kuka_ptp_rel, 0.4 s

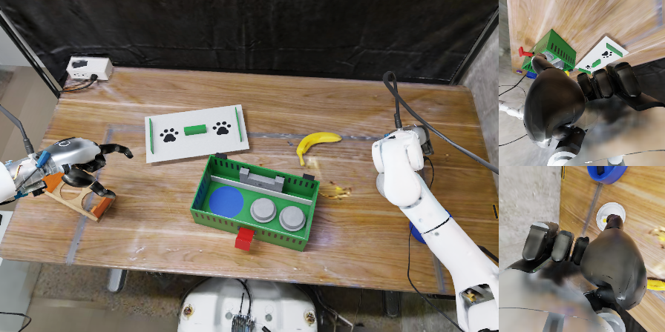R joints -20 -54 -38 -106 -71 -25 76, 582 -404 181, -21 -46 -86, -91 41 0, 59, tips -34 -128 242, -32 -200 243, -7 -144 142, 13 -146 137, 32 -150 128. L joints 68 66 -17 -93 -5 -33 -46, 472 330 250, -9 -50 -86, 98 -18 1, 92, tips -46 118 232, -48 227 233, -12 153 144, 5 159 133, 24 162 123. Camera 111 -8 1038, 46 2 -89, 5 -100 0

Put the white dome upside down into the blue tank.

R: PTP_REL {A1 2.87, A2 1.55, A3 -4.96, A4 8.55, A5 0.55, A6 -4.41, A7 -3.69}
R: GRIP(57.6)
L: GRIP(95.0)
